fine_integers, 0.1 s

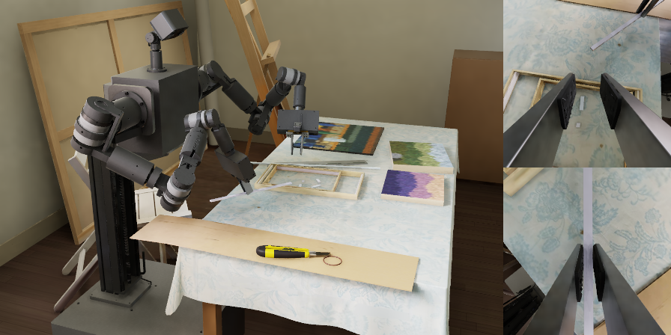R 321 14 84, 26 33 -91, 78 -62 0, 9. L 421 274 154, 14 -60 -79, -98 -21 0, 26. Camera 951 -1677 823, -32 88 -34, 94 34 0
32088,1377,8356,-26112,-12590,-5782,924,42110,27413,15357,20547,-16546,7143,2572

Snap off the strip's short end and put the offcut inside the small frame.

31983,1724,8375,-25831,-12860,-5792,0,42202,27653,15243,20559,-16589,7057,2534
